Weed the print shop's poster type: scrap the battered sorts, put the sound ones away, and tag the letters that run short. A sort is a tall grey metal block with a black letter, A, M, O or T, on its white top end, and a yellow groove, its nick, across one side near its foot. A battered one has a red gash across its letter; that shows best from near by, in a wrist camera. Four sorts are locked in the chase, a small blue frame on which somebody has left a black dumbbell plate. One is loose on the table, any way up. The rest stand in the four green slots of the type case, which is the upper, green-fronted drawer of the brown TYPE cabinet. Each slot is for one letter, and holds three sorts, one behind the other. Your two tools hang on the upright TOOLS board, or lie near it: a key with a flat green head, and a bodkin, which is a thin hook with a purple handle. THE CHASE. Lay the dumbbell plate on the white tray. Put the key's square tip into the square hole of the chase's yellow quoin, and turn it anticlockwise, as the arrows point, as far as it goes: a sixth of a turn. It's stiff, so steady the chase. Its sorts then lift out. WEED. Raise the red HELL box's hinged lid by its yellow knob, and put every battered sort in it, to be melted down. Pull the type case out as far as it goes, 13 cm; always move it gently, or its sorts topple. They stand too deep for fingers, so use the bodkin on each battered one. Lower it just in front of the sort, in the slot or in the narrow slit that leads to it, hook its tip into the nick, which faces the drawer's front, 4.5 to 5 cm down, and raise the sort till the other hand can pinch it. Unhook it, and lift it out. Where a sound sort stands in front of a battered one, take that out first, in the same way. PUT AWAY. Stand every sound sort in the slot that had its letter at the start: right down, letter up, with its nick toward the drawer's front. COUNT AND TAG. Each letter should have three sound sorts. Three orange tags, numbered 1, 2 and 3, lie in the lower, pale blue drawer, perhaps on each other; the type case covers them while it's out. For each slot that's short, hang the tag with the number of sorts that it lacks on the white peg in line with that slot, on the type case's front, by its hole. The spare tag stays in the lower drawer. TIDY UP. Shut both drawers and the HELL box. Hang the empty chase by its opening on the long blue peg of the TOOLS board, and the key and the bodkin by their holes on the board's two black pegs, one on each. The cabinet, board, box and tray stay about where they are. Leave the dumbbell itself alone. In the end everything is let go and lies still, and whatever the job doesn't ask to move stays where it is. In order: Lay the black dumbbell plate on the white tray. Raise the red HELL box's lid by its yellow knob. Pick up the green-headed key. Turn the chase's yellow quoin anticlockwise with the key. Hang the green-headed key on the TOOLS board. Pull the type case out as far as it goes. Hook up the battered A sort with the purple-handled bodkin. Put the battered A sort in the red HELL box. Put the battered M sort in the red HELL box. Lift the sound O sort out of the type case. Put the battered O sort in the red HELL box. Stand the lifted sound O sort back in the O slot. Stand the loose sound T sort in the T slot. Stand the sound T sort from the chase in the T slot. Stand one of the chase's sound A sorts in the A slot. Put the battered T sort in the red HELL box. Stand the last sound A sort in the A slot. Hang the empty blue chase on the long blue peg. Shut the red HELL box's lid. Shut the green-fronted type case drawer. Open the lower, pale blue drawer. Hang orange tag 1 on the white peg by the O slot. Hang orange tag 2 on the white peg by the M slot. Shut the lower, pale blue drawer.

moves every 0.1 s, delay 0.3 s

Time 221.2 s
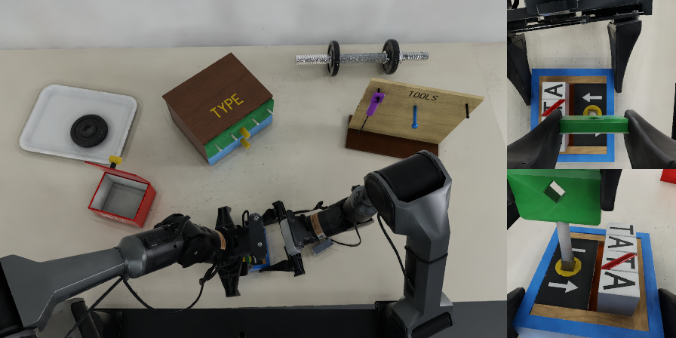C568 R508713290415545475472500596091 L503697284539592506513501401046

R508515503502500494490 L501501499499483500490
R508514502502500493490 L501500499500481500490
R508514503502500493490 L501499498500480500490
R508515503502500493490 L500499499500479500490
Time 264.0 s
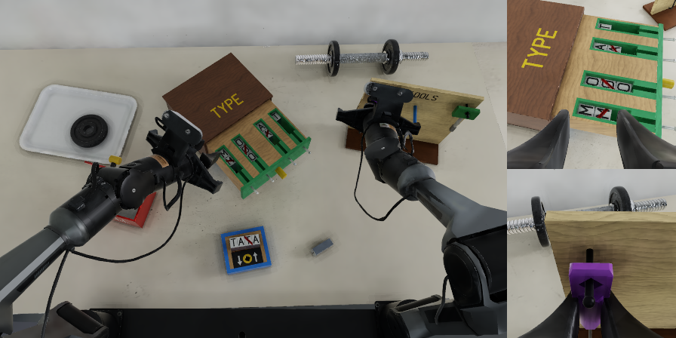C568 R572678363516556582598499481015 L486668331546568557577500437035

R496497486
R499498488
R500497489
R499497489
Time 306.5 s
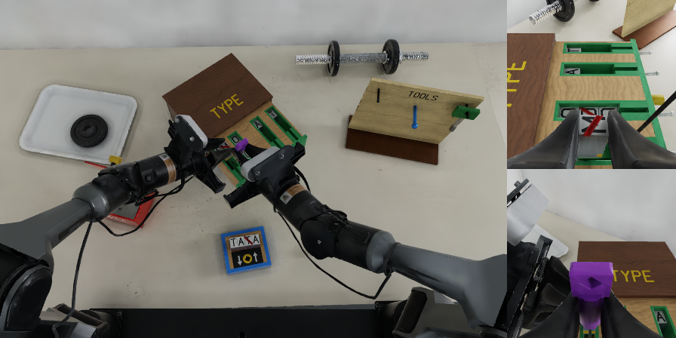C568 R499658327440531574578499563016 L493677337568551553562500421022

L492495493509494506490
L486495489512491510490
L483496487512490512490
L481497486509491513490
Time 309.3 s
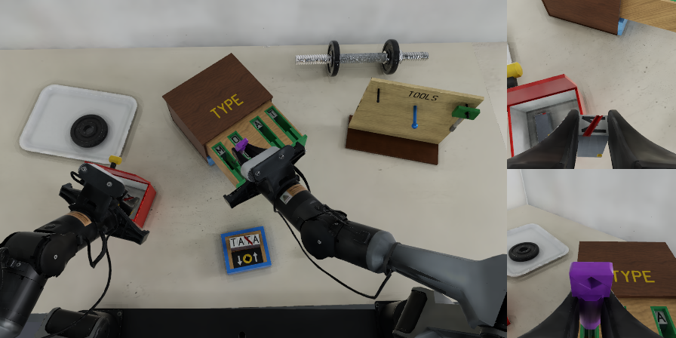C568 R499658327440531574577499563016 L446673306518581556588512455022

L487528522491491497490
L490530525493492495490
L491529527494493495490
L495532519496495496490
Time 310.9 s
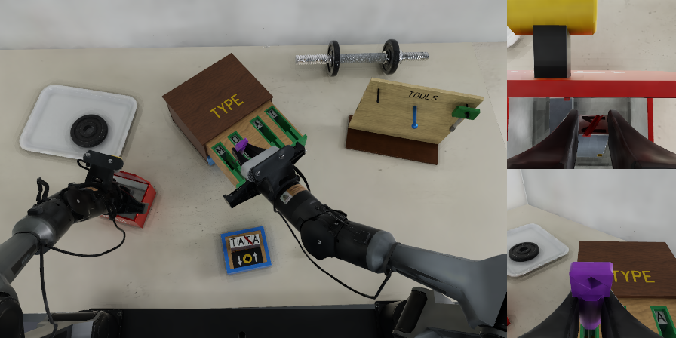C568 R499658327440531574577499563016 L436702319511590542596501473022

L500511494
L500508494
L500507494
L500507494
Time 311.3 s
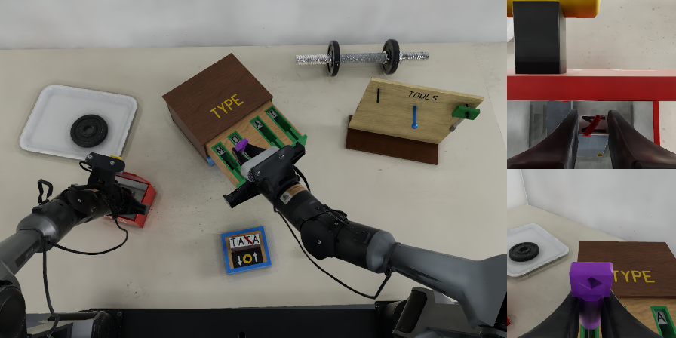C568 R499658327440531574577499563016 L436704319511590542596501473022

L500507494
L500505495
L500503497
L500502499
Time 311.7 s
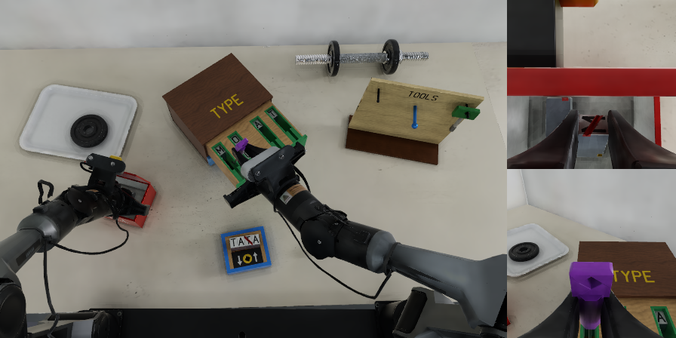C568 R499658327440531574577499563016 L436705319511591541596501473022

hold
hold
hold
hold
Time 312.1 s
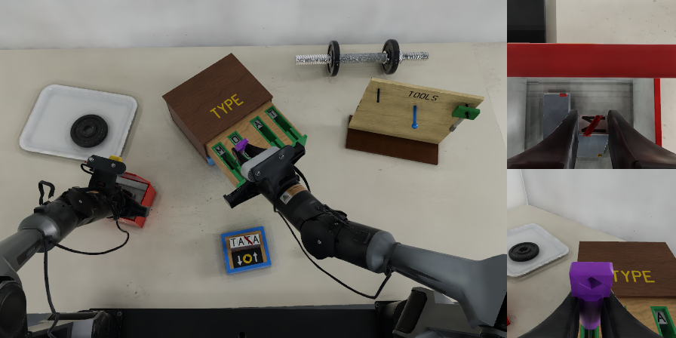C568 R499658327440531574577499563016 L436706318511591541596501473022

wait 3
R502492500 L500501499499500499514
R504483500 L500501499499500499509
R513473503
R521464506 L501497500
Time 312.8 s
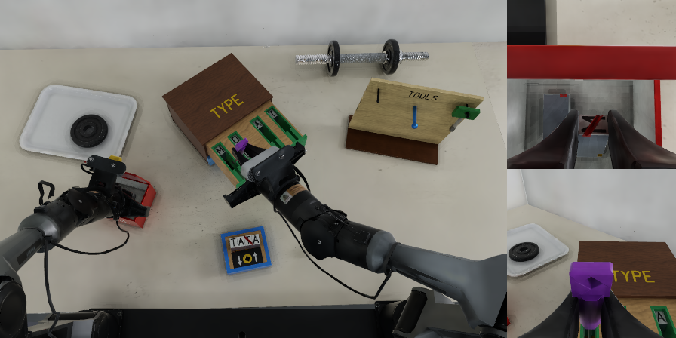C568 R499658327440531574577499564016 L436706318511591540596500473028

R516471505 L501497500
R515491504 L501486501
R518508505500500500490 L501475501
R516520504 L504464499503502501500
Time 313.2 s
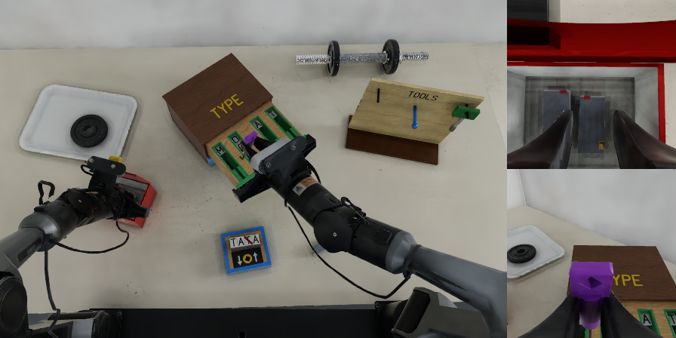C568 R505650328440531574578499563016 L436706318511591539596500474031

R511526501 L508458496505504502500
R504517500 L506468498505504502500
R501512502 L513473491508507502500
R500509503 L520475484512512503500
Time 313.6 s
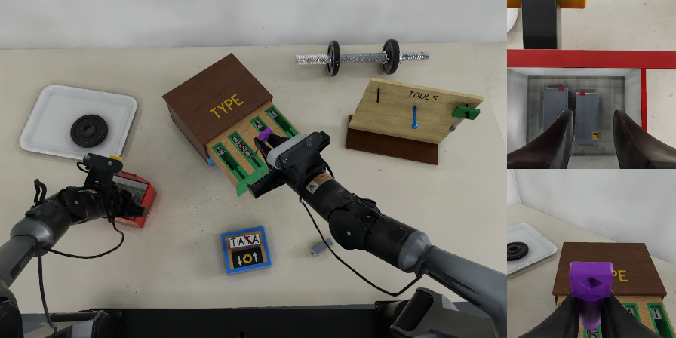C568 R510656329441533573577499563016 L437698316512591540596500472031

R500507503 L519481485511510503500
R500504503 L518484481513512502500
R500501503 L519482478516513501500
R500499503 L522479480519515500500
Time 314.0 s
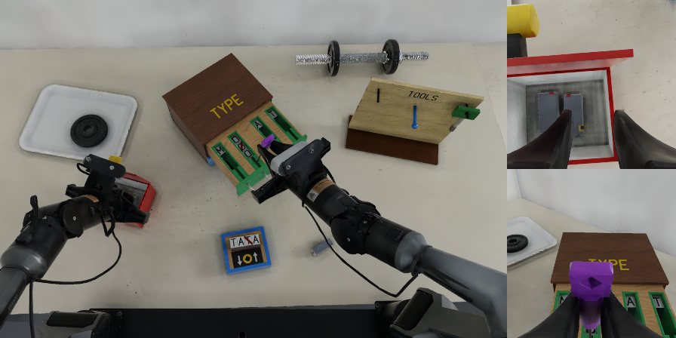C568 R511660329440533573577499564016 L443690311515587548592506461031

R499500502 L524479484521516498500
R499500502 L524477496522514498500
L525476505523513498500
L524475517520508497500
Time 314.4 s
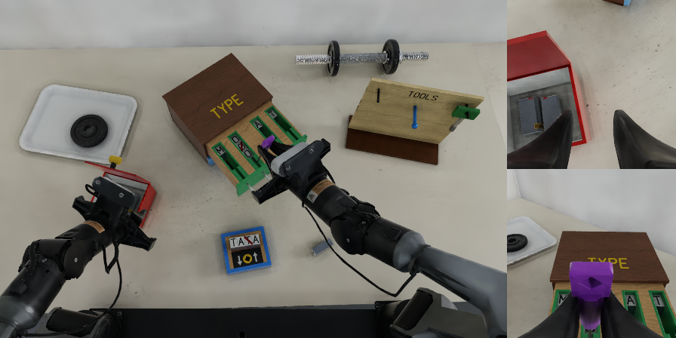C568 R511660329440532574577499563016 L450685304523577559584514448031

L522475524517505496500
L517478523513502496500
L513482520509501497500
L510485516507501497500
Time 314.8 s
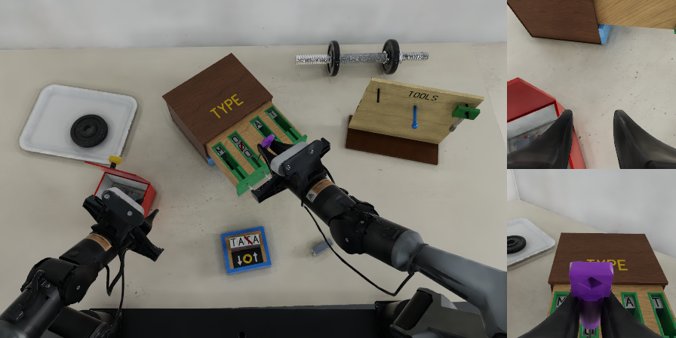C568 R511660330441532574578499563016 L457680308531564570580523444031

L509487514506501498500
L509488513505501498500
L510489513505501498500
L514487518506502498500
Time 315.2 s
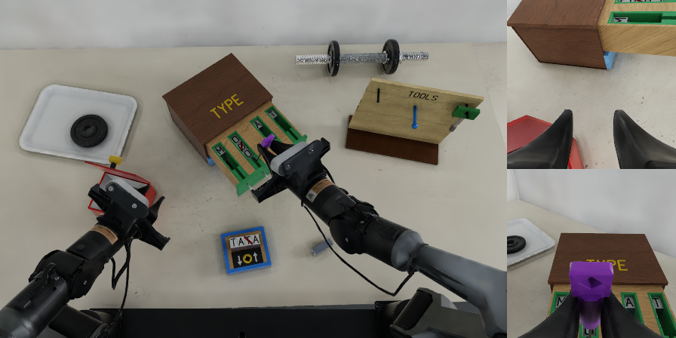C568 R511660330441532574578499563016 L459678312532561573580524445031

L518486523506502497500
L525485531507503495500
L530486535508505493500
L531486534507505492500
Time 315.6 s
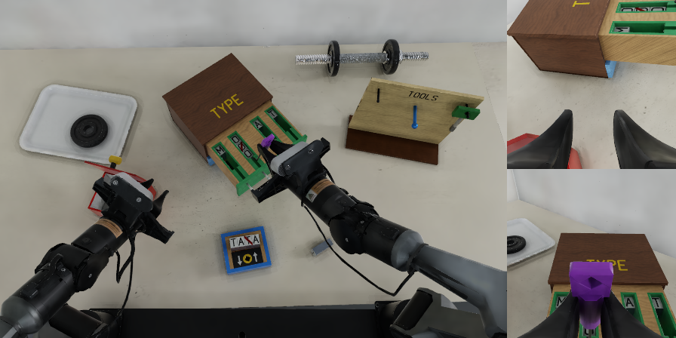C568 R511660330441532574578499563016 L461677316533559574579525445031

L536489529506508490500
L540492527506509490500
L543494525505510489500
L531493518505507491500
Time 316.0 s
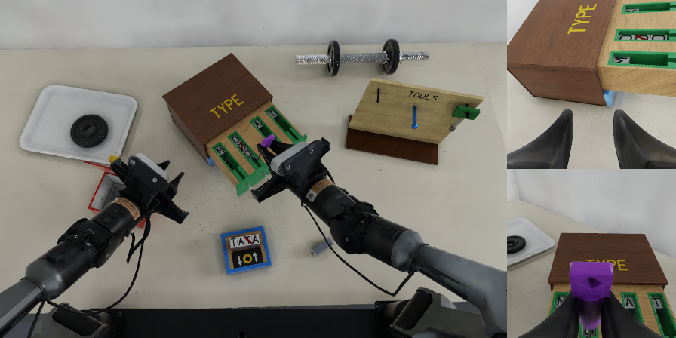C568 R511660330441532574578499563016 L471677327541554574577522441031

L534496513503508490504
L539500511502511489500
L542501511501512488500
L534498507502510490500
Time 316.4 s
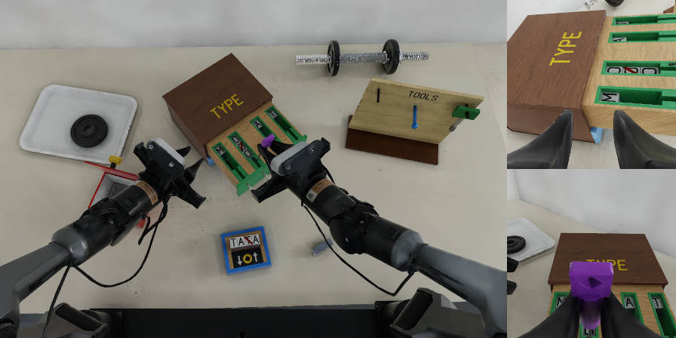C568 R511660330441532574578499563016 L479678333548549572576518437032

L529497504501509491500
L526498502500508491500
L525499501500508492500
L523498500500507493500
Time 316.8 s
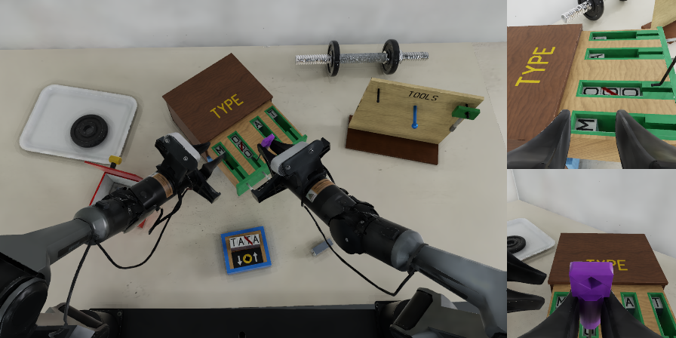C568 R511660330441532574578499563016 L488681336559545567571511430034

L520497500501506493500
L516495500501505494500
L515495499501505495500
L515495499501505495500
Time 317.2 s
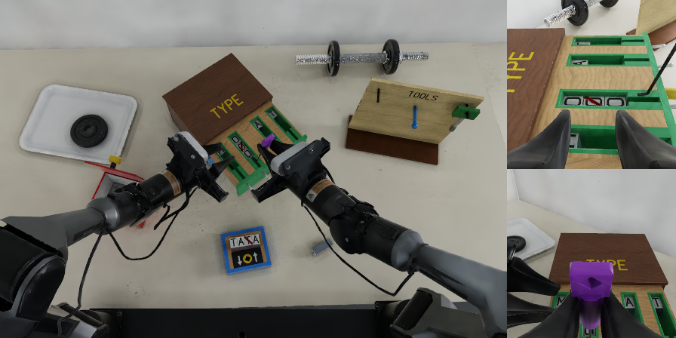C568 R511660330441532574578499563016 L494683336565543562567505426034

L515496499501505495500
L516496498500505495500
L514495499501504495500
L511493499501504496500
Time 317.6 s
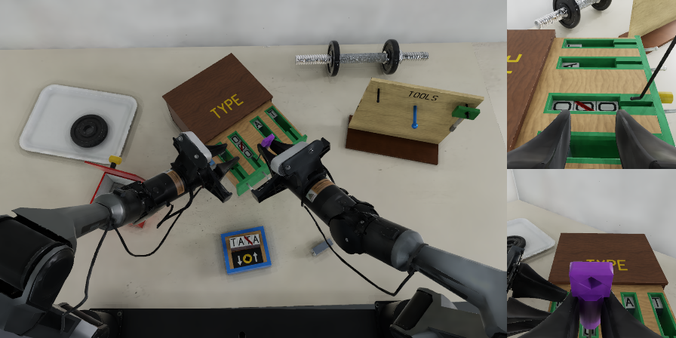C568 R511660330441532574578499563016 L496685336569542560565503424034

L509492499502503497500
L508492500502502497500
L507492500502502497500
L507492500502502497500
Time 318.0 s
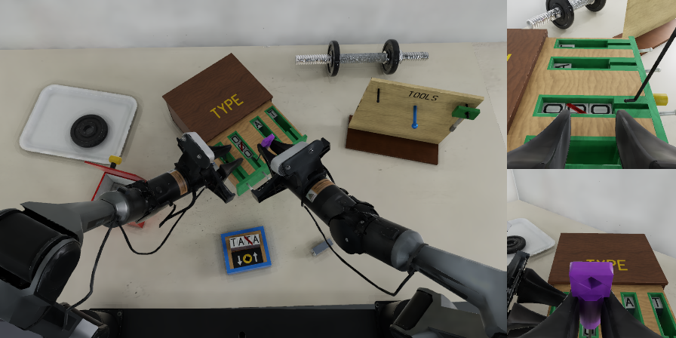C568 R511660330441532574578499563016 L498685336570541558563501423034

L505494500501502498500
L504496499
L502498499
hold
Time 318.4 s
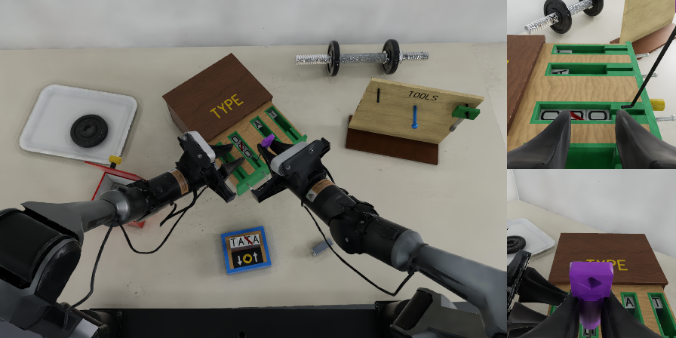C568 R511660330441532574578499563016 L499684336572539558563501422034

hold
hold
R500500501
R499501502500500501490
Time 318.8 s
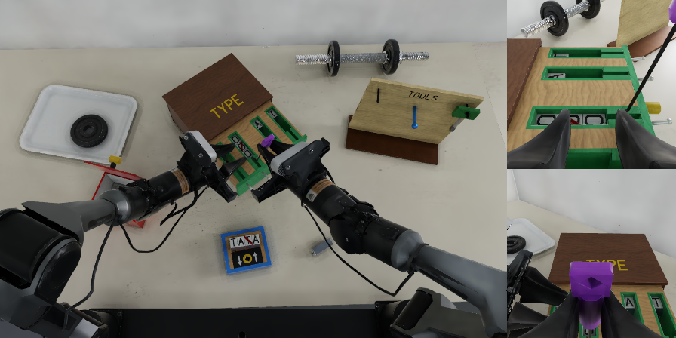C568 R511660330441532574578499563016 L500683336572539557562500421034

R499503502
R499505501
R498504499
R496504497
R498503498
R501503500
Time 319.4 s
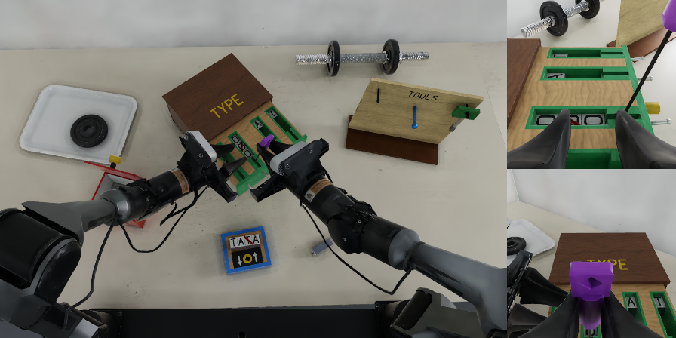C568 R510661330441531574578500562016 L500683336572539557562500421034

R502503500
R501502500
hold
hold
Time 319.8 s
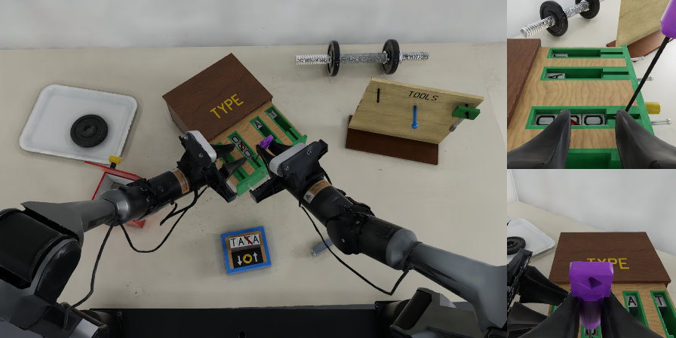C568 R510662330441531574578500563016 L500683336572539557562500421034

R500508499
R501515499
R501520499
R501522499
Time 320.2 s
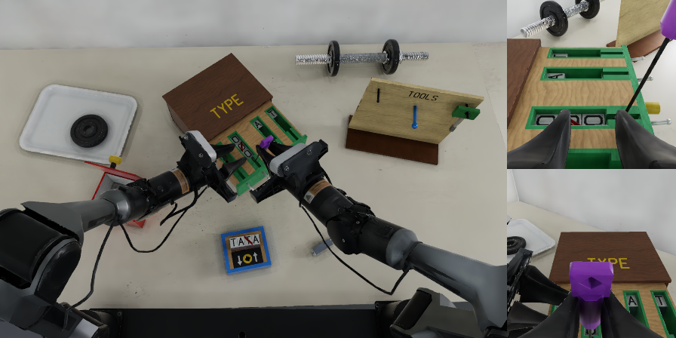C568 R510662330440531574578500563016 L500683336572539557562500421034

R500520500
R500518501
R499513502
R498510503
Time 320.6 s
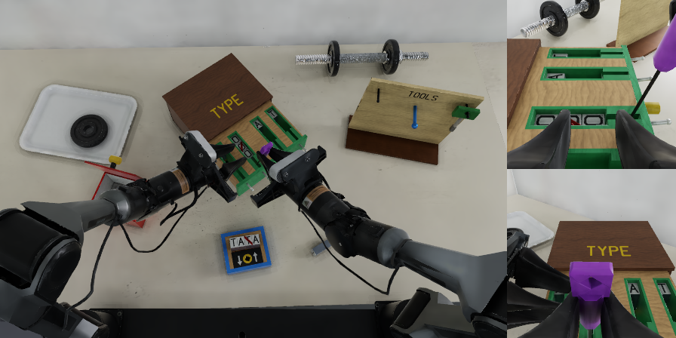C568 R511671330441532574578500563016 L500683336572539557562500421034

R499506502
R500503501
R499500502502499501490
R498500503
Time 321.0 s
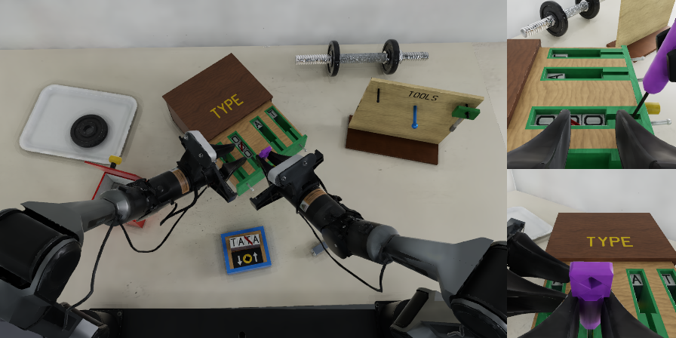C568 R510674330441532574578500563016 L500683336572539557562500421034

R497499504503499501490
R496499504503500502490
R497498503
R498497502
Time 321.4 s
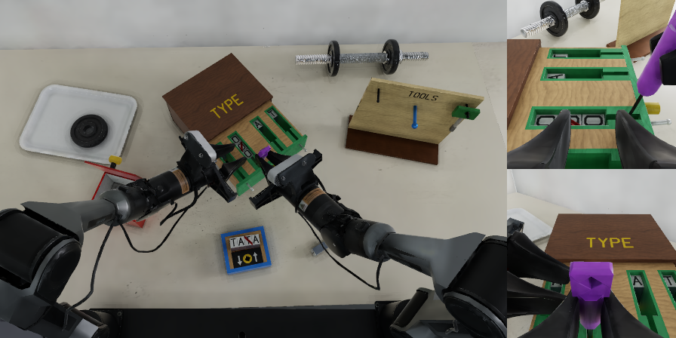C568 R510675331440530574578499563016 L500683336572539557562500421034

R498495502
R497494503502499501490
R497491503503499502490
R497488503504500503490
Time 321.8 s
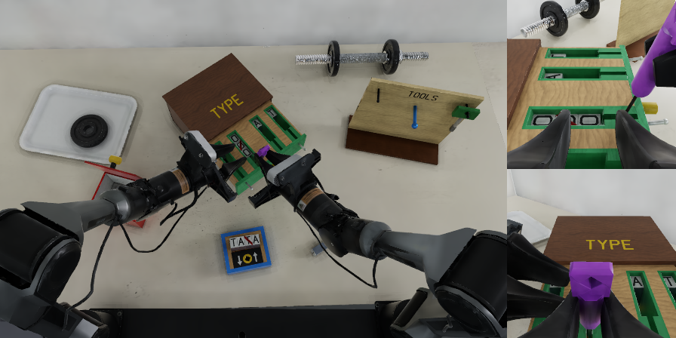C568 R509675332440528575578500563016 L500683336572539557562500421034

R497486502505499503490
R496484500505499504490
R497483499505499504490
R498482499506499504490
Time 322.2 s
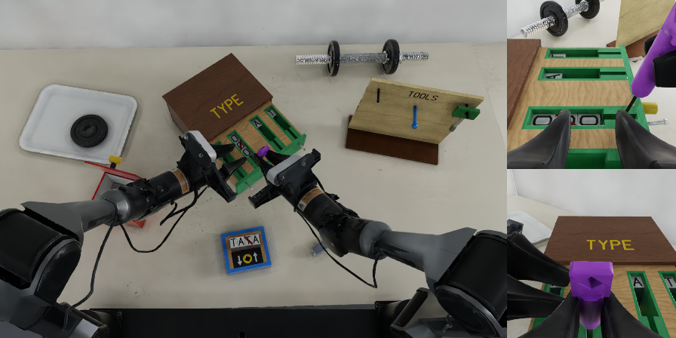C568 R509675332440528575578499563016 L500683336572539557562500421034

R500483498505500504490
R501482496505500504490
R501480495505499504490
R502480495505500504490
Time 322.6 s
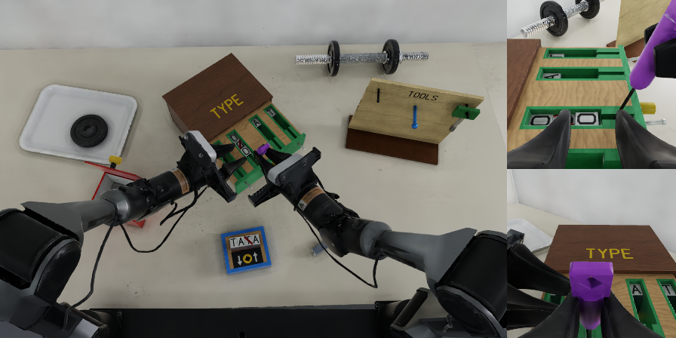C568 R509672332439524576578499563016 L500683336572539557562500421034

R502485496504500503490
R501489497503500502490
R500491498503500502490
R499491498
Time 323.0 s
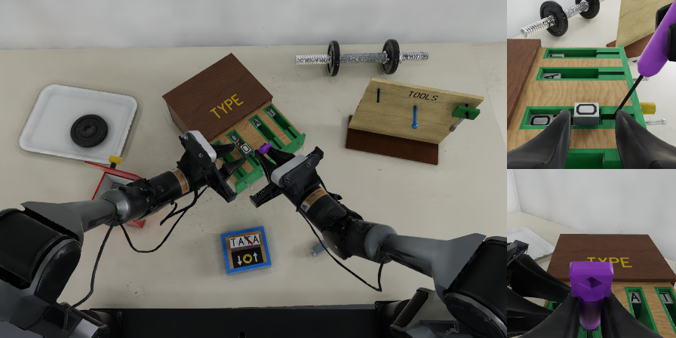C568 R510669331438520576577500563016 L500683336572539557562500421034

R499491499
R499492499
R500493499
R500494500
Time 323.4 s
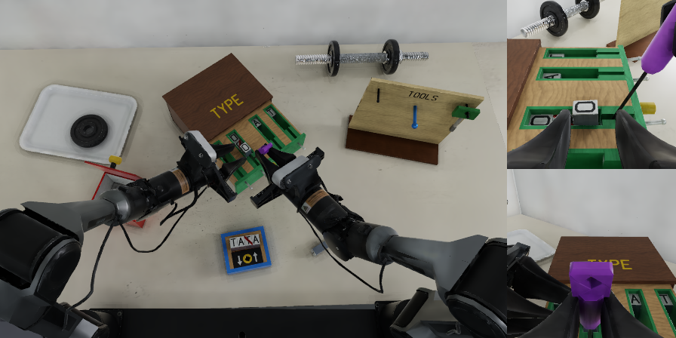C568 R510668331438520576577499563016 L500683336572539557562500421034

R500496500
R500497500
R499498500
hold
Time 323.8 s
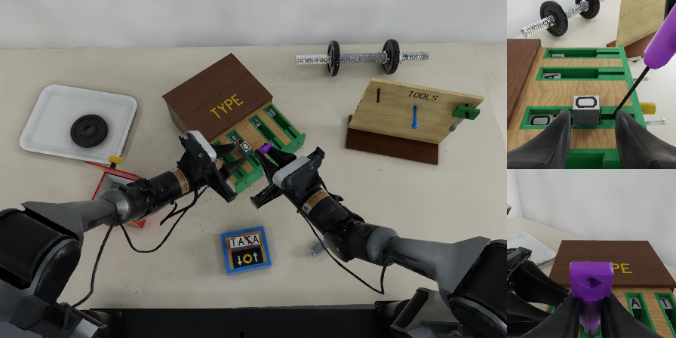C568 R510667331438518576577499563016 L500683336572539557562500421034

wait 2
L499502505
L498504510501499500500
L499504508
L499505504
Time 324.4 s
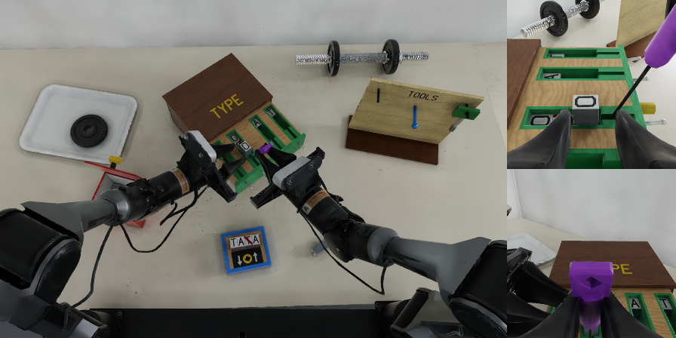C568 R510667330438518576577499563016 L500683336572539557562501421034

L504505503
L508505504500501499500
L507505504
L508504504
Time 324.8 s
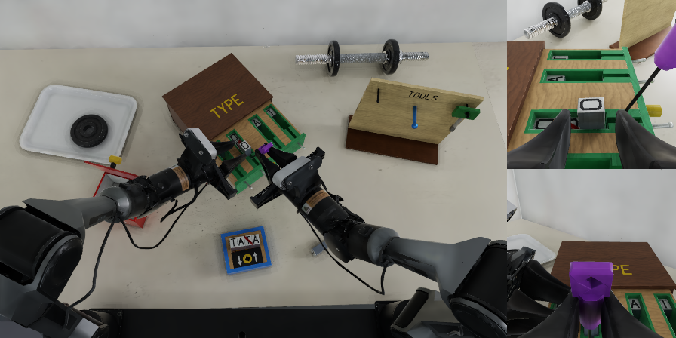C568 R510667330438518576577499563016 L500684338572539558562501422034

L508504504
L509504504
L509504504
L509504504
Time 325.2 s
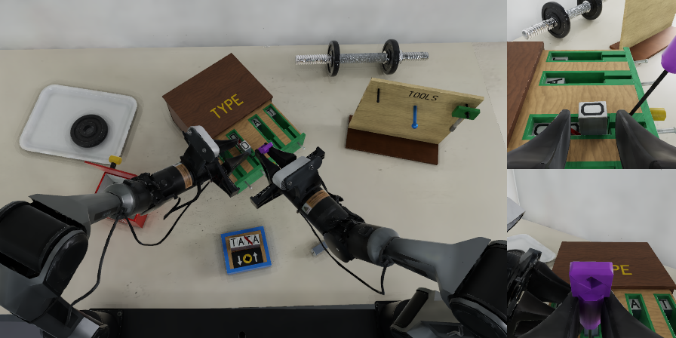C568 R510667330438518576577499563016 L502684340573538557561501421034

L507505504
L503505502
L501506501
L501506500
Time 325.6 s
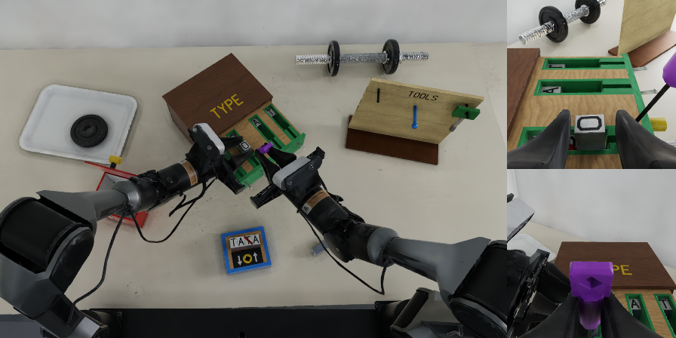C568 R510667330438518576577499563016 L504684341573537557561501421034

L501506500
L501506500499499501478
L500504500499499501478
L500503500499499500489
